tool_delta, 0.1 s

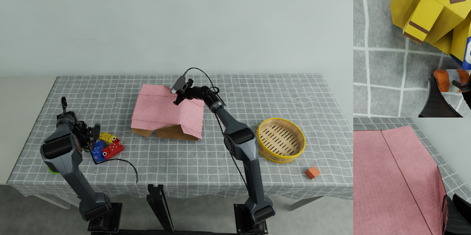R -29 781 710, -61 47 64, 55 -32 77, 2. L -469 917 476, -5 100 -3, 9 -2 -100, 31. Camera 939, -2 82 57, 100 2 0

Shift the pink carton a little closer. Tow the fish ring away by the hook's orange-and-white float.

R502484501504503493498 L484494498500500500469
